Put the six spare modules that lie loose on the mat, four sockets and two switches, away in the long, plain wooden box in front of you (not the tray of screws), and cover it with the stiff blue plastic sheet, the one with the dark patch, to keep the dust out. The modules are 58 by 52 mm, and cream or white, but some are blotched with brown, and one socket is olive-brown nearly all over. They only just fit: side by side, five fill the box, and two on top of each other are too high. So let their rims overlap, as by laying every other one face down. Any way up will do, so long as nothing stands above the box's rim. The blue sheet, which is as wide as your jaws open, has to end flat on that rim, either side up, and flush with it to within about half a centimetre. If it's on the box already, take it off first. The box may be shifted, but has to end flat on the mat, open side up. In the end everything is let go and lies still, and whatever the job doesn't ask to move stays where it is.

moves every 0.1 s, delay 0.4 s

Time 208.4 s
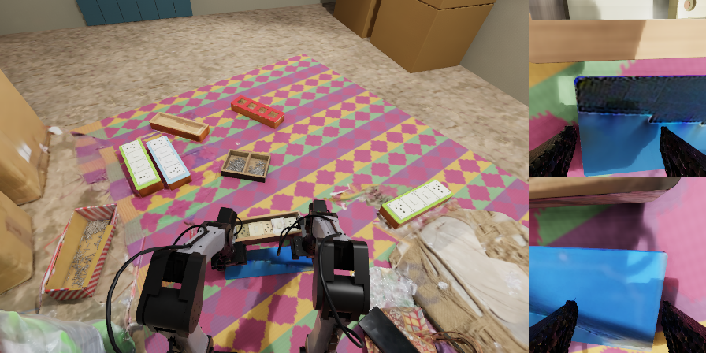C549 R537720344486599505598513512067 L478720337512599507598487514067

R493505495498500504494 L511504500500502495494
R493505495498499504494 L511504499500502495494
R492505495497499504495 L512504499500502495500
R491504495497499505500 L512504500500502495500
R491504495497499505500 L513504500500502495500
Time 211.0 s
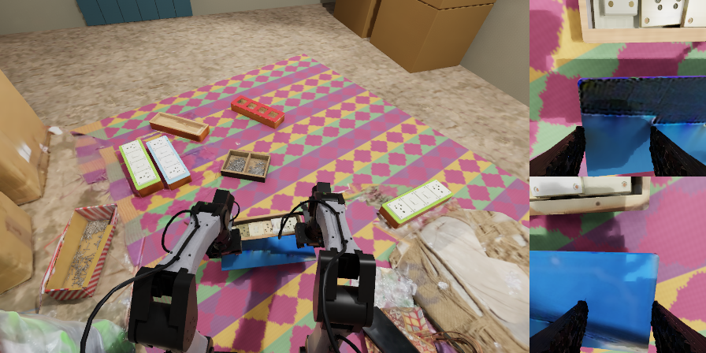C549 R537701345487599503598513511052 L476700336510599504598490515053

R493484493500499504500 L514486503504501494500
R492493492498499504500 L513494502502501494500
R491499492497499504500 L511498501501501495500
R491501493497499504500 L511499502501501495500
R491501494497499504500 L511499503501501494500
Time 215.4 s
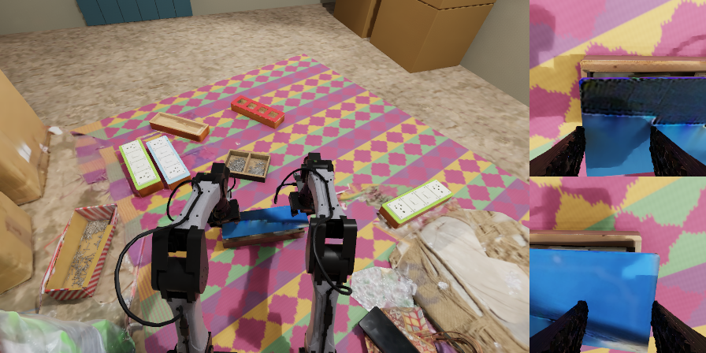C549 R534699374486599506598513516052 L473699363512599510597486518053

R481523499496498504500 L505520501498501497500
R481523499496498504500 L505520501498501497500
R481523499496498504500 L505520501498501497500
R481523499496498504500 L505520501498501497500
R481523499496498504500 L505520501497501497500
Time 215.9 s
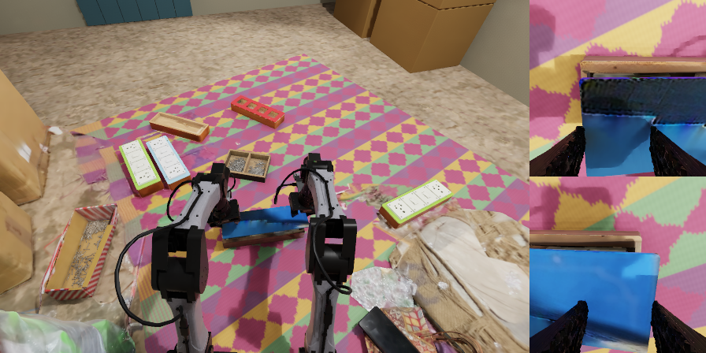C549 R534699374486599506598513516052 L473700363512599510597486518053

R481523499496498504500 L505520501497501497500
R481522499496498504500 L505520501497501497500
R481522499496498504500 L505520501497501497500
R481522499496498504500 L505520501498501497500
R481523499496498504500 L505520501498501497500
R482520499496498503500 L505517500498501497500
R483516499497498503500 L506514500498502497500
R483515499497499503500 L506512501499502497500
R483515499497499504500 L506512501499502497500
R483515499497499504500 L506512501499502497500
R483515499497498503500 L506512501499502497500
R483515499497498503500 L506512501499502497500
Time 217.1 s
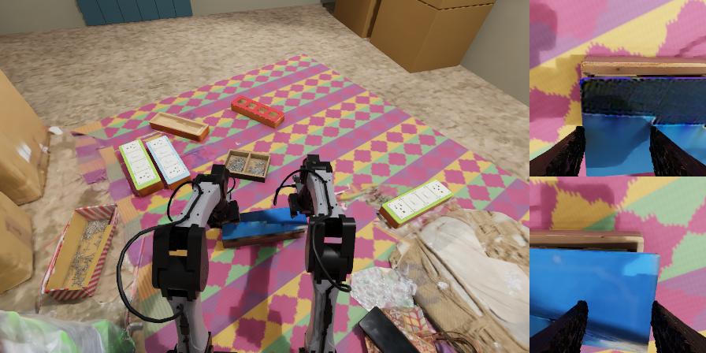C549 R534701374486599505598513515052 L473702363512599509597487519053

R483515499497498504500 L506512501499502497500
R484515499497498504500 L506512501499502497500
R484515499497498503500 L506512501499502497500
R484515499497498503500 L506512501499502497500
R484515499497498504500 L506512501499502497500
R500500500500500500500 L500500500500500500500
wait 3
R494501500499499502500 L504500501499501498500
R490501499497498504500 L507500502499502497500
R488503500497498504500 L505503502499502497500
R486506501497498504500 L502506503499502497500
R485513499496498504500 L501510502498502497500
R484517499496498504500 L500513503498502497500
R485515499497498503500 L501512502499501497500
R486516499497498503500 L502513503
R487518499497498503500 L503514503
R488521499497498503500 L503516502
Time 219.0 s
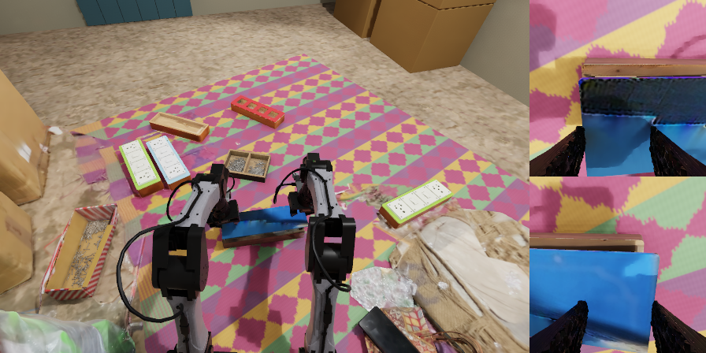C549 R533700375486599506598513516052 L473701364512599509597486518053

R488523499497498503500 L504519501
R488522499497498503500 L504518500498501498500
R488519500497498503500 L504516501
R488517500498498503500 L504514501
R488516500498498503500 L504512501
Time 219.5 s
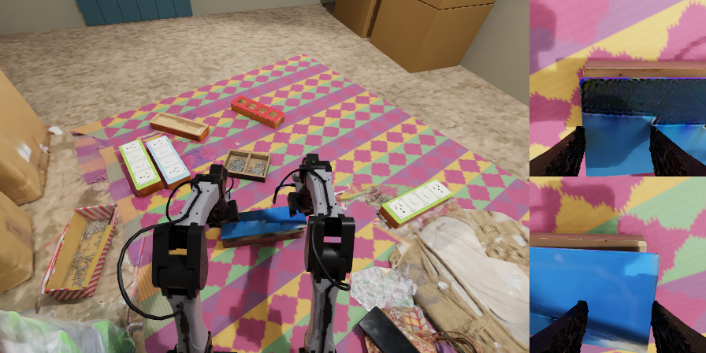C549 R533701375485599505598514516052 L472703364513599509597486518053

R488515500498498503500 L504512501
R488514500498498503500 L504511501
R488514500498498503500 L504511501
R488514500498498503500 L504511501
R488514500498498503500 L504511501
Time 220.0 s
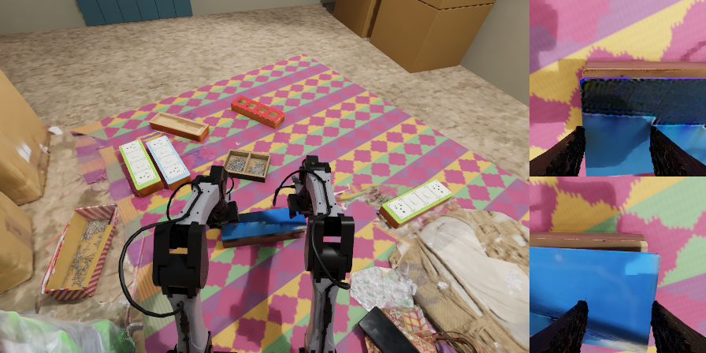C549 R533703374485599505598514516052 L472704364513599508597486518053

R488514500498498503500 L504511501
R488514500498498503500 L504511501
R488514500498498503500 L504511501
R488514500498498503500 L504511501
R488514500498498503500 L504511501
R487517501498498503500 L503514501
R486521501498498503500 L502517500
R486524501498498503500 L501519500
R485526501498498503500 L500522499
R486525501498498503500 L501522499
R486524501498498503500 L501521499
R487523501498499503500 L502520499
R487523501498499503500 L502520498
R487524501498499503500 L502521498499502498500
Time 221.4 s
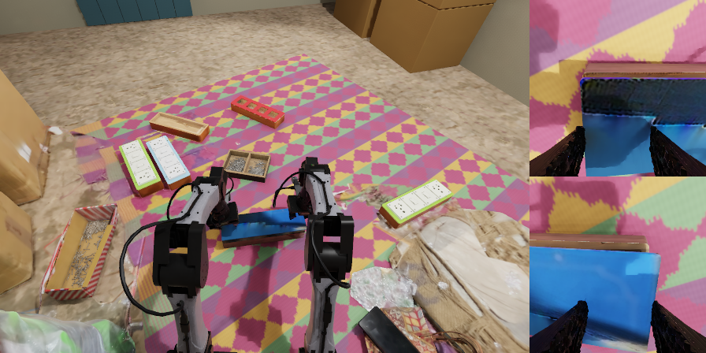C549 R533705374485599505598514516052 L472706365513599509597486519053

R487524501498499503500 L502521498498502498500
R487522500498499503500 L502519498498502498500
R487519501498499503500 L502516498498501498500
R487517501498498503500 L502514497
R487516500498498502500 L502513497
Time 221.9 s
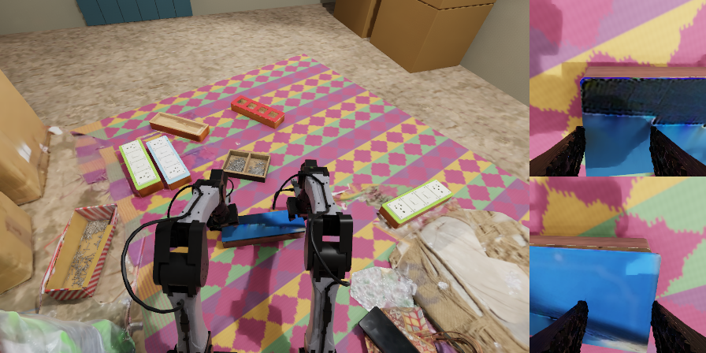C549 R532708375485599505598514516052 L472709365513599509597486518053

R487516500498498502500 L503513497498501498500
R487515500498498503500 L503513497498501498500
R488513499498499502500 L503512496498501498500
R488512499498499502500 L503512496498501498500
R489512499498499502500 L503512496498501498500
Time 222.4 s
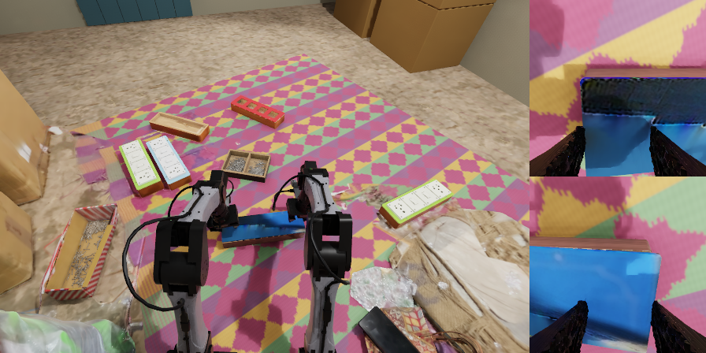C549 R532710375485599504598514516052 L471710365513599510597486518053

R489512499498499502500 L503512496498501498500
R489512499498498502500 L503512496498501498500
R489512499498498502500 L503512496498501498500
R489512499498498502500 L503512496498501498500
R489512499498498502500 L503512496498501498500
R489512499498498502500 L503512496498501498500
R489512499498498502500 L503512496498501498500
R489512499498498502500 L503512496498501498500
R489512499498498502500 L503512496498501498500
R489512499498498502500 L503512495498501498500
R489512499498498502500 L504512494498501498500
R489512499498498502500 L504512493498501498500
R489512499498498502500 L503512493498501498500
R489512499498498502500 L504512493498501498500
R489512499498499502500 L504509493498501498500
R490512499498499502500 L504509493498501499500
R490511498498499502500 L504508493497501499500
R490511498498498502500 L504508493497501499500
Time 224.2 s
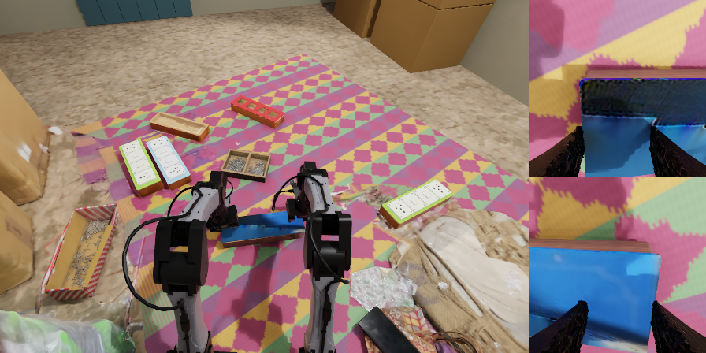C549 R532710375485599504598514516052 L471711365513599510597485518053

R490511499498498502500 L504508493497501499500
R489511499498499502500 L504508493497501499500
R490512498498499502500 L504508493497501499500
R490511498498498502500 L504508493497501499500
R489511499498498502500 L504508493497501499500
R490511499498498502500 L504508493497501499500
R490511499498498502500 L504508493497501499500
R494506499499499501540 L502504497499501499540
R499501500500500500540 L500501500500500500540
R507501500499500498522 L493501499498500503522
R519501502499501497500 L481502497496499506500
R523495502499501497500 L477497497496498506500
R527490503499501497500 L473491496496498506500
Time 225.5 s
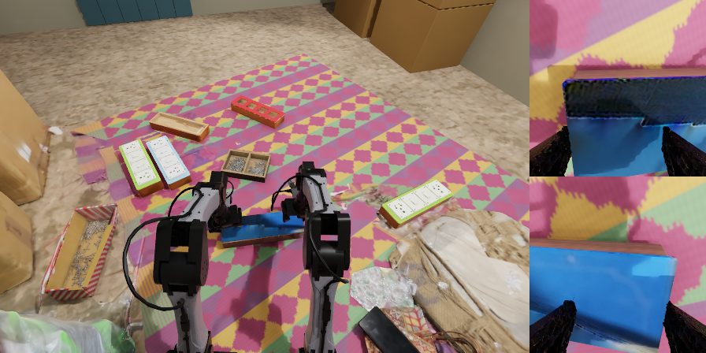C549 R528710375481598504597518517081 L475710366519598511597480516082

R533485504499501494500 L467488494496498508500
R539480504500501491500 L462487491495498511500
R549477506502502486500 L453485488494498517500
R560479505502502480500 L444481486494498521500
R568480505502503476500 L438480484493497525500
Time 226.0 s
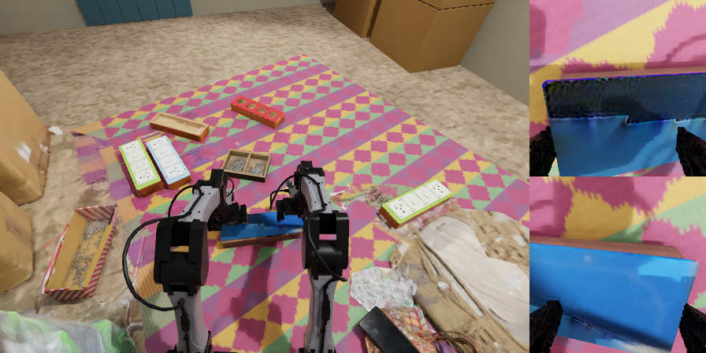C549 R527709375477597502596522518093 L476708367523597512596476515093

R576480505502504473500 L433480482493497528500
R571488503501504475500 L440485482493497525500
R562495501500504477500 L449490482494497522500
R555501499499504480500 L456493483494497519500
R551501500499504481500 L460493484495497518500
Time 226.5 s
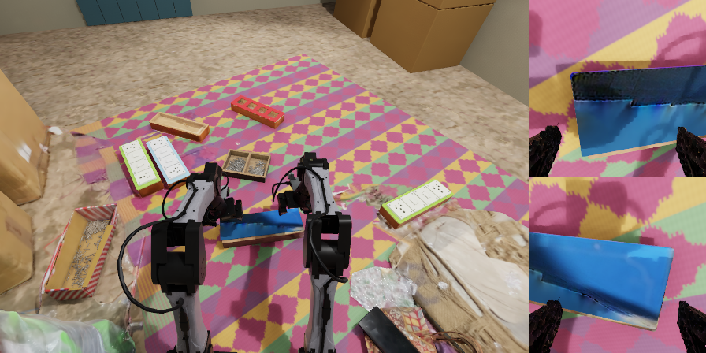C549 R529700377478597504595521521093 L471702368519598511597480514093

R550501501500504482500 L461493486495497517500
R550501502500504482500 L461493487496497517500
R546500502500504483500 L464492489497497516500
R537500501500502484500 L470494492498497514500
R525500499499501487500 L478495495499499512500
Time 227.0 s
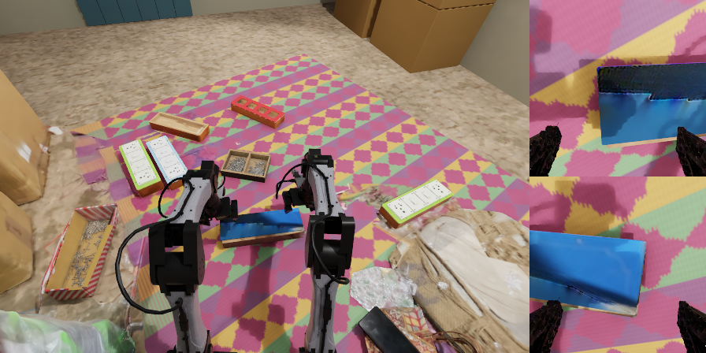C549 R533698377483598505597516521093 L467700366514599508598485513093

R516501498499500489500 L484497498499499510500
R512500499499500491500 L488500499500499508500
R509500499500500493500 L491501500500499506500
R506500500500500495500 L495502500500499503500
R504500500 L498502500
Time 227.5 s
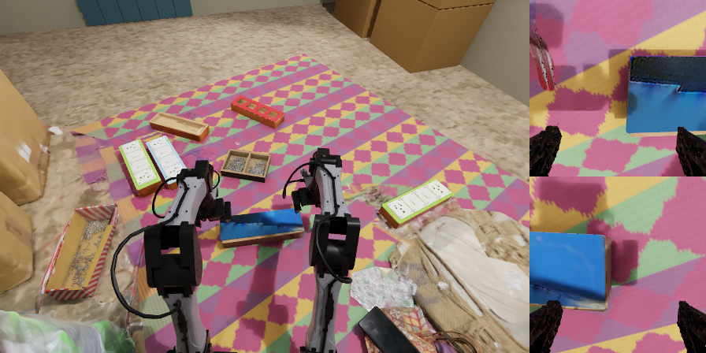C549 R543698378491599506598507518093 L460699363505600505599494516093

hold
hold
hold
hold
hold
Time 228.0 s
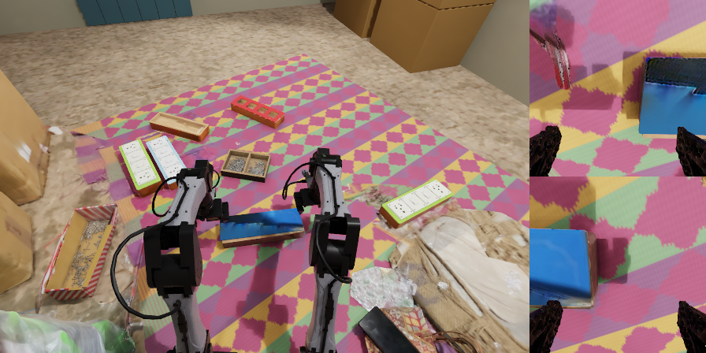C549 R546698378499600505598500518093 L457698363499600505599500516093

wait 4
R499500500500500501495 L506504510501500500495
R499500500500500501495 L512506520503500500495
R489503508502500501492 L517509529504500501492
R480506515503500501492 L521512538505500501492
R472510522505500501492 L523518541505501501492
R466512528506501501492 L521520540504500501492
R465512532507502502492 L517521537504500502492
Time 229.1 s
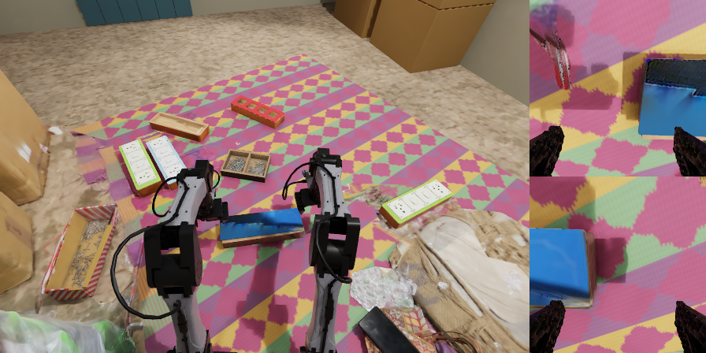C549 R546698378499600505598500518088 L458698364499600506599500517088

R467509534508503502492 L516520536505499502492
R470510533508503502492 L511523527503499502492
R471511531508503502492 L508525520502500502492
R478514523506503502492 L504526514500500502492
R485515518505503501492 L502528511500500502492
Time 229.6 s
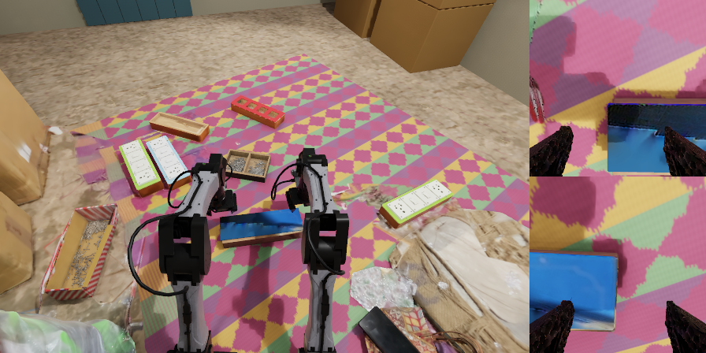C549 R536702383499600507598500520073 L465701376499599513599499516073

R492516514504503501492 L503529506499500502492
R495519510503502501492 L503531502498500502492
R496522506502502501492 L504528499497500502492
R497522503501502501492 L505523498497501502492
R497514503502501501492 L506519498498501502492
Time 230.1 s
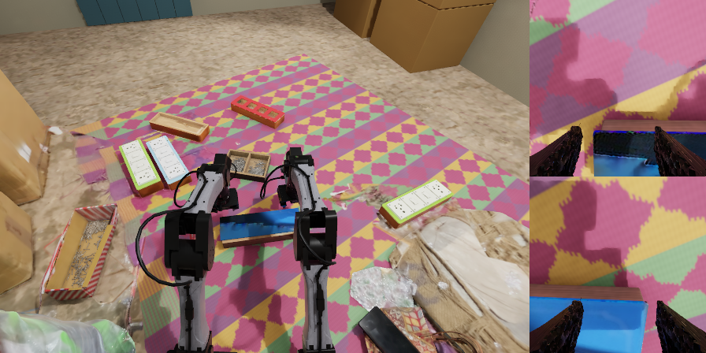C549 R528706390498599513598500520058 L467705382499599517599498517058

R498507502502501501492 L506517496498501502492
R499504498501501501492 L506515496498501502492
R500501496501501501492 L506510497499501502492
R501498493501501501492 L506508495498501501492
R502496489500501500492 L507507493498501501492
